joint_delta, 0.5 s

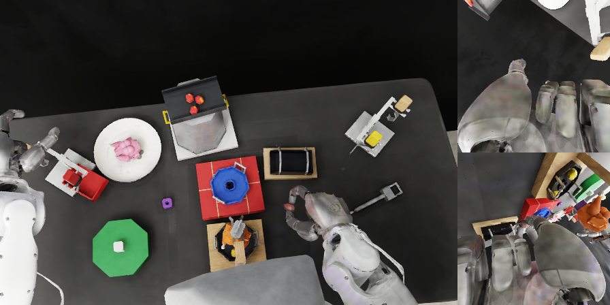R joints -13 -27 76 122 -131 14 -29, 352 -150 88, 27 46 -85, -86 51 0, 15, tips -38 -84 194, -37 -106 194, -19 -77 100, 0 -79 94, 19 -84 81. L joints 27 -48 78 91 -89 2 -32, 580 370 233, 64 -46 -62, 57 82 -2, 74, tips -54 58 200, -53 144 200, -17 76 101, 2 78 95, 21 81 85. Camera 181 25 1073, 32 -5 -95, -16 -99 0

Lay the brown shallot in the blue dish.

R651509404418474588576485i500500500 L500500500500500500500502t500501500i500500500r500500500
